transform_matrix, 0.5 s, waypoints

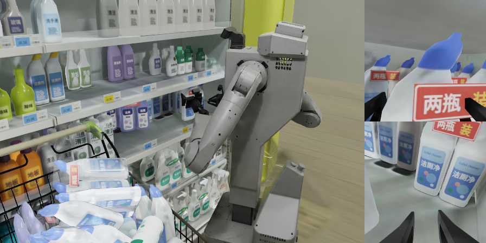R 328 -293 427, 98 1 -18, 5 -98 18, 27. L 411 -102 519, 67 -61 42, -70 -71 8, 80. Camera -272 1676 1031, 35 -87 -34, -93 -38 0
right matrix: 0.171 0.046 0.984 0.328 0.188 -0.982 0.013 -0.293 0.967 0.183 -0.176 0.427; gripper: 0.027
left matrix: -0.249 -0.698 0.671 0.411 0.353 -0.711 -0.609 -0.102 0.902 0.085 0.423 0.519; gripper: 0.080

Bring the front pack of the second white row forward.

right matrix: 0.171 0.046 0.984 0.328 0.188 -0.982 0.013 -0.293 0.967 0.183 -0.177 0.427
left matrix: -0.179 -0.714 0.676 0.376 0.284 -0.696 -0.660 -0.101 0.942 0.074 0.328 0.496; gripper: 0.039
